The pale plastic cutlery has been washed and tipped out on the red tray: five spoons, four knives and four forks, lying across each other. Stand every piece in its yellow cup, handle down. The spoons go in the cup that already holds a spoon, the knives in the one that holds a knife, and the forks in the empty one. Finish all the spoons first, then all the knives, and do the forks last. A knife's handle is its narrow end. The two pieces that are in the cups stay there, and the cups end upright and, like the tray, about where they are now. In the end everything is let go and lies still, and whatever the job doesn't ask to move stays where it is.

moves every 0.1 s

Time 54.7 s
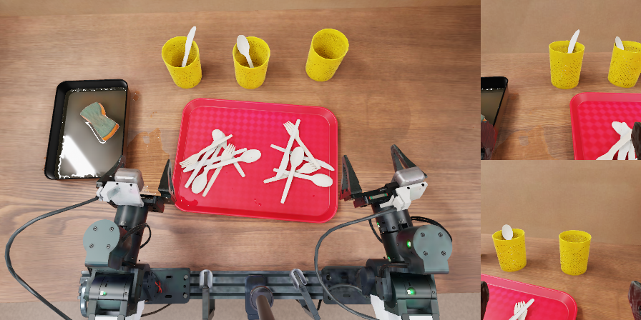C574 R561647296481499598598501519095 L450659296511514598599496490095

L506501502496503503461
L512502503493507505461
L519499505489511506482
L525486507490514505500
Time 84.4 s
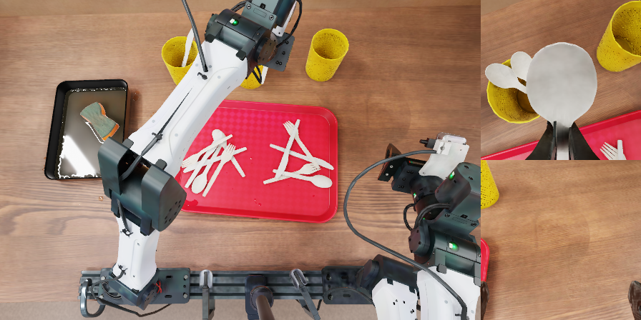C574 R588659300519555582597500477095 L513646356522579557593500464010

L491480543514505495491
L492489542513506496491
L493499541511506496491
L494510534507505498491
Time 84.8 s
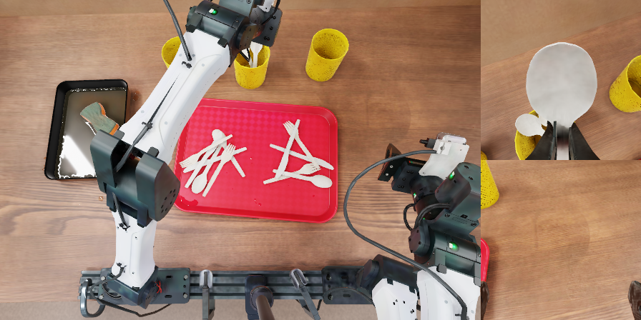C574 R588659300519555582597500477095 L509641369527568568593500463010

L495517528504505499491
L499523518501505500491
L500527510500505500491
L500533503499504501491
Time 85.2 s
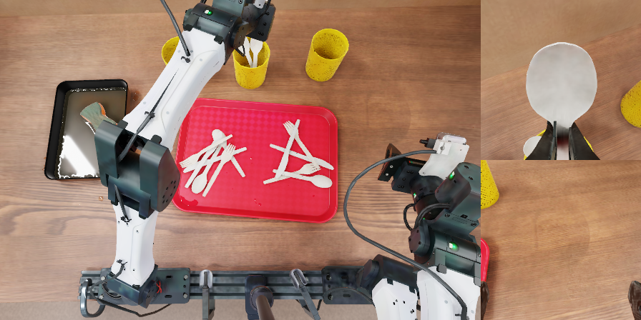C574 R588659300519555582597500477095 L508644375529565570593500462010

L500540498498504501491
L499538496498503501491
L498532495
L498516496
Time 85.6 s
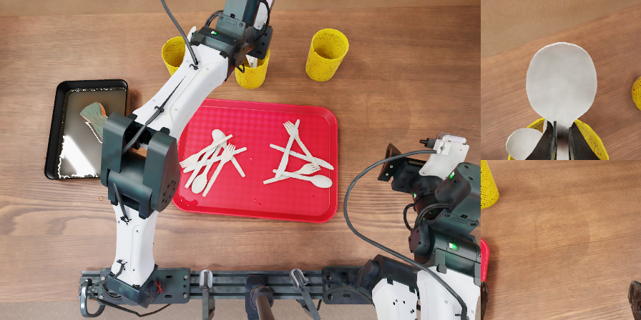C574 R588659300519555582597500477095 L508661374528568568592500462010

L498511496
L499508498502503499491
L498509497502503499491
L498501498502503499491
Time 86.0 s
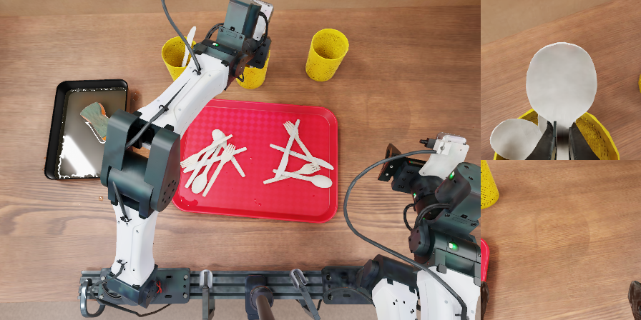C574 R588659300519555582597500477095 L508667373528568567592500461010

L498499498502502499491
L499496500503502499491
L499498499502502499491
L499497499502502499491
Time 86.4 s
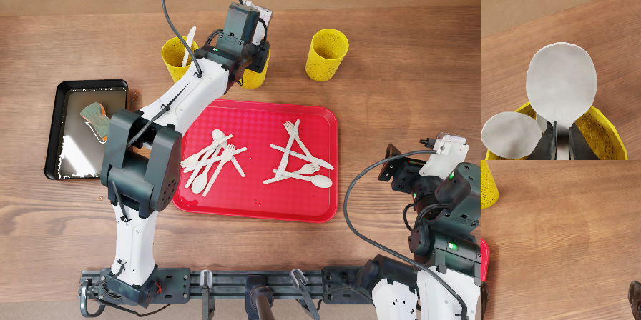C574 R588659300519555582597500477095 L507670373528568567592500461010

L499495500502502499491
L499496500502502499491
L499497500503502499491
L499497499502502499491
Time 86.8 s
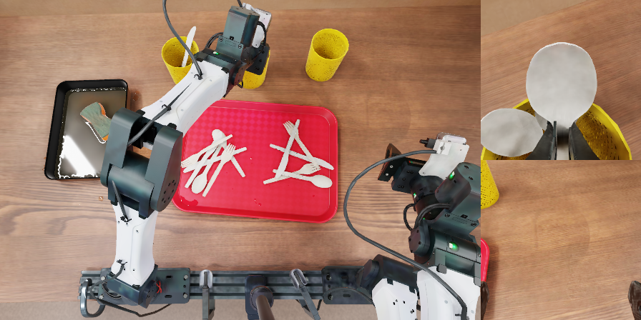C574 R588659300519555582597500477095 L507672373529568568592500461010

L499496499
L499492500502502499491
L499492501502502499491
L500492501502502499491
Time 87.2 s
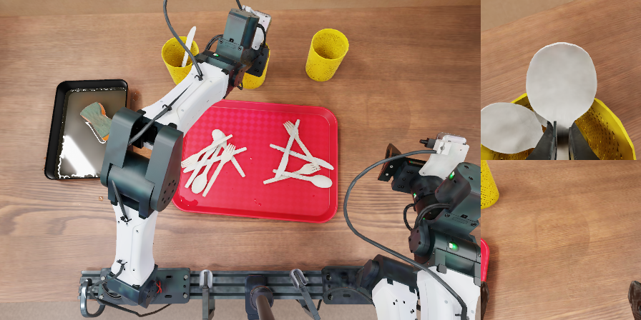C574 R588659300519555582597500477095 L507673372528568567592500461010

L500491501502502499491
L500491501502502499491
L500491501502502499491
L500491501502502499491
L499492500502502500529
L500492500502501500529
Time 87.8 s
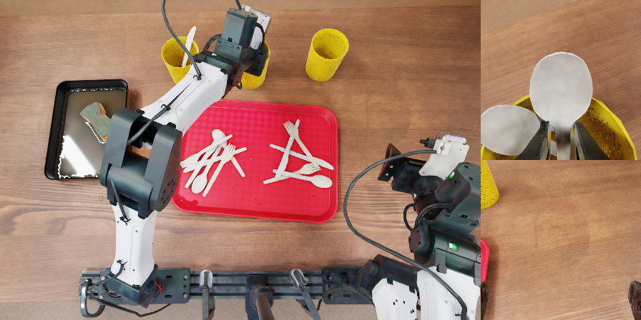C574 R588659300519555582597500477095 L507672373530567568592500460028

L500493500501501500520
L501495500
L501497500
hold
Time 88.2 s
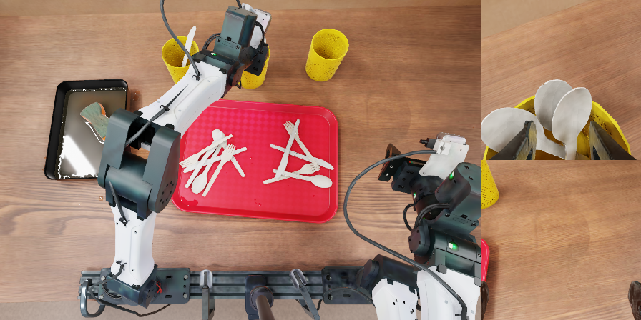C574 R588659300519555582597500477095 L507671372530567568591500459038

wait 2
L500498501
L500498501
L500497501
L500497502
L500497502
L500497502
L501497502
L501497502
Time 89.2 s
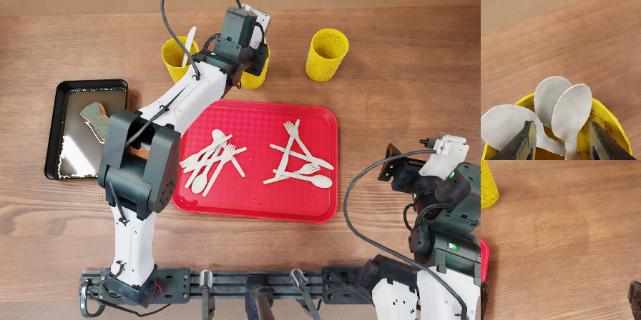C574 R588659300519555582597500477095 L507671372530567567591500459038

L500497502
hold
hold
hold
R508500496500505500500 L499496498
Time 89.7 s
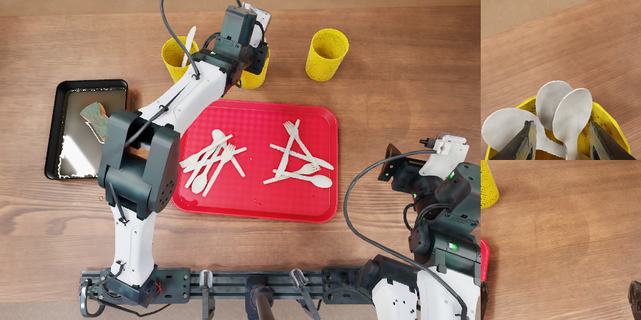C574 R588659300519555582597500477095 L507671373530567568591500459038

R517500492501509500500 L498492495
R528501486501514500500 L496484491
R535502482500518500500 L495479487
R538505479500519501500 L495479483
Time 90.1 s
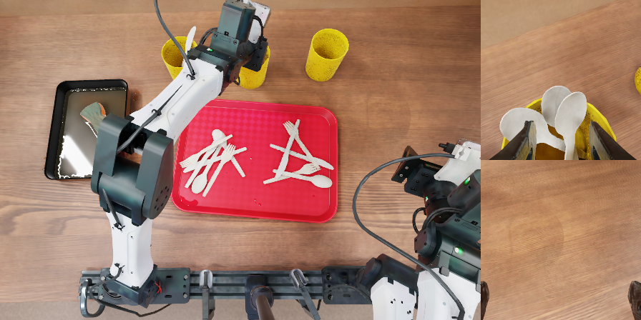C574 R596658297530553579594500465095 L506665371531566569591500459038

R539507478500520501500 L495485479498502501500
R526508485499514501500 L497500481496502502500
R525508485500513501500 L503510475493506503507
R530508483500516501500 L508517469490510505507
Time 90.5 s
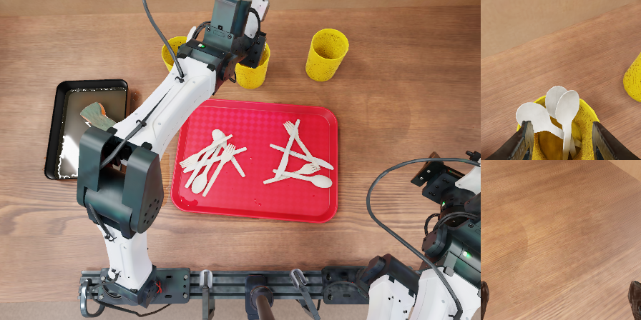C574 R607657291544552573586499449095 L505655368532565569591500458042

R533508481500518501500 L516521461488515506500
R529510483500516502500 L522519458488519507500
R518512488499511503500 L530521454488523507500
R508512493499506503500 L534520454489525508500
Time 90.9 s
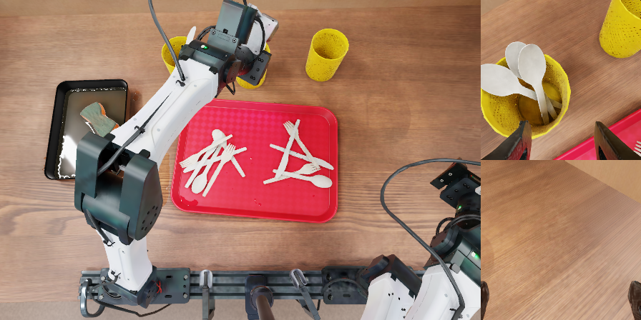C574 R618656286557550565576499435095 L508661354536577552582500443045

R502511497499503503500 L534516457491525508500
R501511498499502502500 L534511460492525507500
R501511498499502502500 L534512461493525508500
R500511497499502502500 L534517461493524509500
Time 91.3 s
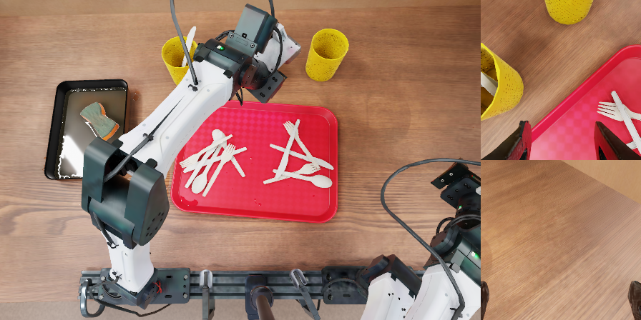C574 R618656286557550565575499434095 L515661343540584537569500427045

R500510497499501503500 L533523460492524510500
R500507498 L532529460491524511500
R499504500 L531533460491524513500
R498502501 L531535460492524514500
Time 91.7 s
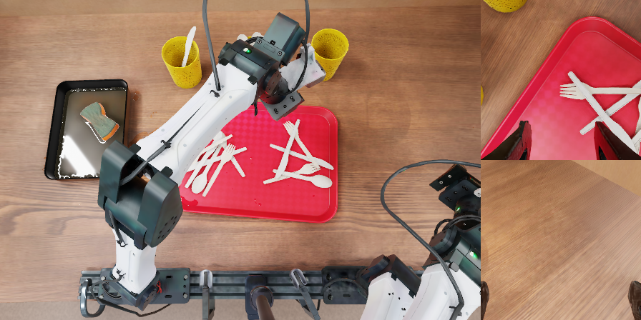C574 R618659285558552563574500433095 L525662329537591520548500412045

L531533461493524514500
L529533461494524514500
L527533463495523515500
L525533462496523516500
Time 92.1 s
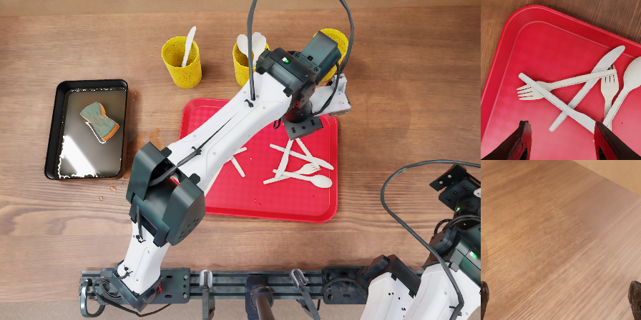C574 R618659285558552563574500433095 L534665316529596507525499403045

L525533463497523516500
L524533463498523517500
L523534464499522517500
L521533468499520516500
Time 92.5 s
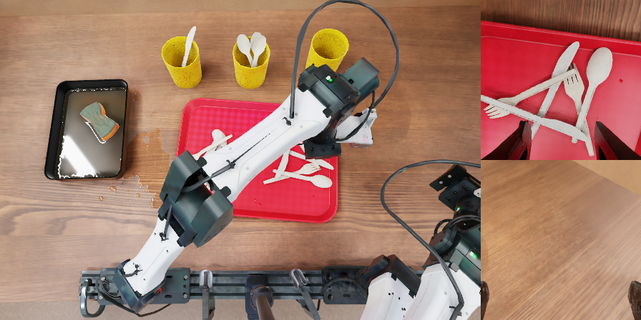C574 R618659285558552563574500433095 L542668305516599500502500400045

L515531475499516513500
L512531481500513512500
L509530483500511511500
L508530483500510511500
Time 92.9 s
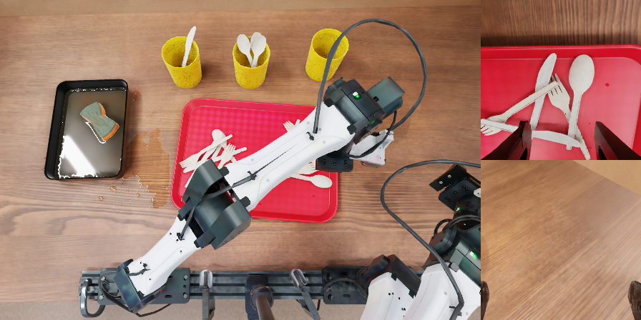C574 R618659285557552563574500433095 L546670299510600500489501401045

L507530483499509510500
L505528487499507509500
L503529490499506508500
L502530490499505508500
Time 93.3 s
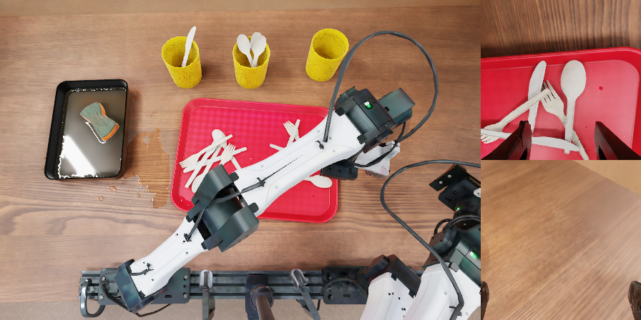C574 R618659285557552564574500433095 L548671297507600501483502401045

L502531489498505509500
L501534487498505509500
L502534489498505509500
L499530489498504509500
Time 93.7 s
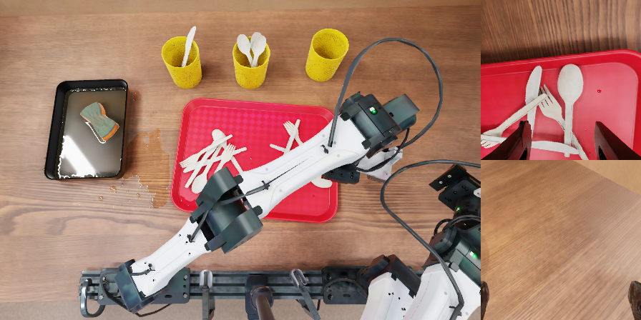C574 R618659285557552564574500433095 L549673295505600502480503402045

L498530491498503508500
L499527493498502507500
L497527492497502507500
L497526492497502507500
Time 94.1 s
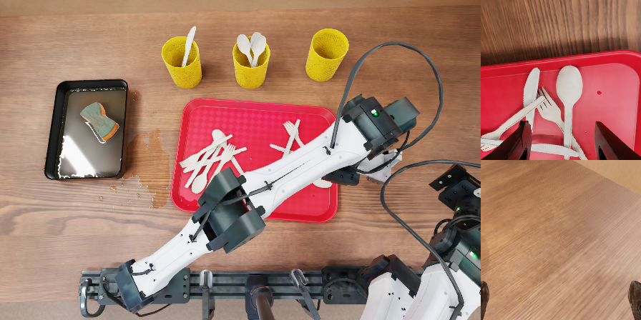C574 R618659285557552564574500433095 L550675295503600501479502402045

L497524493497502507500
L497518494498501505500
L498510497
L498502499
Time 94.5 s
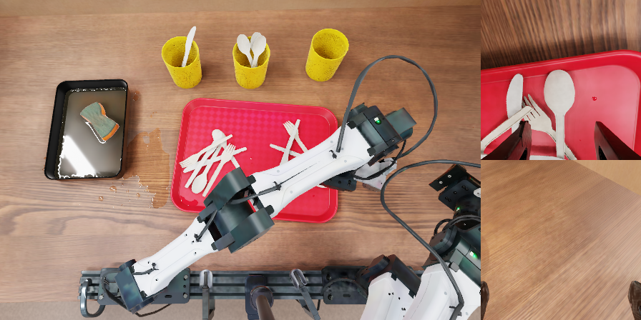C574 R618659285557552564574500433095 L549681293498600499477498403045

L500498501
L501496501
L501497501
L501497501
L501497501
L500497501
L500497501
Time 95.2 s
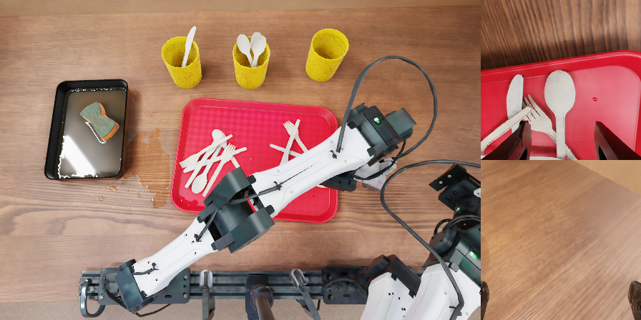C574 R618659285557552564574500433095 L549681293498600499477498403045

L500497500
L500496500
L500496500
L499504501
L499511502
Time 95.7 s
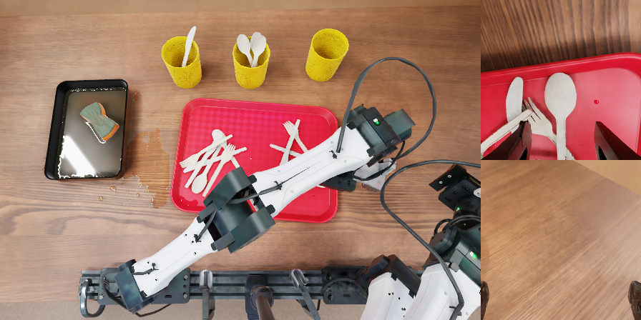C574 R618659285557552564574500433095 L549683293498600499477499403045

L497518502
L497520503
L497518503
L497515502
